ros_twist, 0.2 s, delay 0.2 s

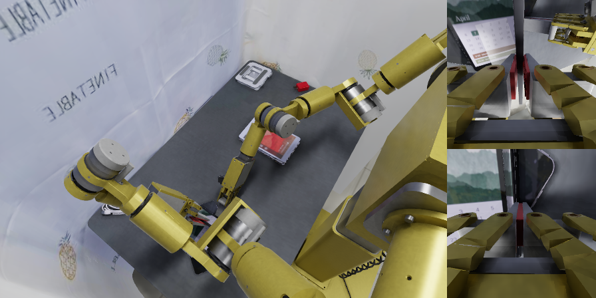R 376 198 24, -2 67 -74, -3 -74 -67, 0. L 379 277 137, -42 -39 -82, 0 -90 43, 6. Camera 187 444 876, 32 -44 -84, -82 -58 0

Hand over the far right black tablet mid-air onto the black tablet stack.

right_twist: {linear: {x: 0.004, y: 0.002, z: 0.005}, angular: {x: 0.01, y: 0.00, z: -0.01}}
right_gripper: {position: 0.000}
left_twist: {linear: {x: 0.001, y: 0.038, z: -0.036}, angular: {x: -0.01, y: -0.02, z: -0.01}}
left_gripper: {position: 0.019}
